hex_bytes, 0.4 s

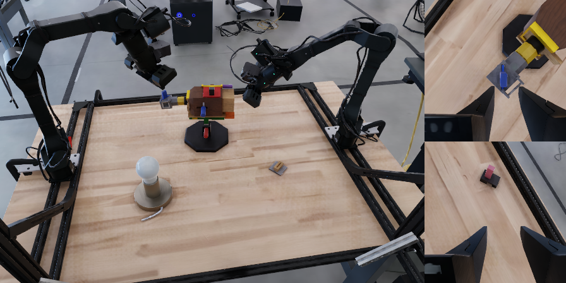R 129 632 945, -49 76 43, 34 -29 90, 33. L -166 502 785, 27 94 20, 70 -5 -72, 23. Camera 726, 0 69 73, 100 0 0

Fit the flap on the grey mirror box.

8A27E29047E583E9CB9B0800800800800800800B3E
